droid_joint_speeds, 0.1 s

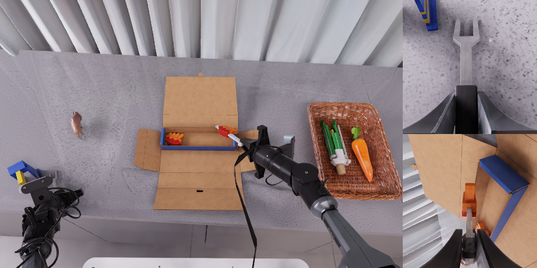R joints 12 85 -50 82 23 11, 382 -135 117, 69 53 -49, -55 -5 -83, 11. L joints 28 69 -27 6 17 -8, 243 427 16, 52 32 -79, 48 -88 -3, 18. Camera -3 -10 854, 49 0 -87, 1 -100 0

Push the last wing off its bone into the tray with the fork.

[0.00, 0.00, 0.00, 0.00, 0.00, 0.00, 1.00, 0.00, -0.21, -0.27, -0.10, 0.46, 0.09, 1.00]
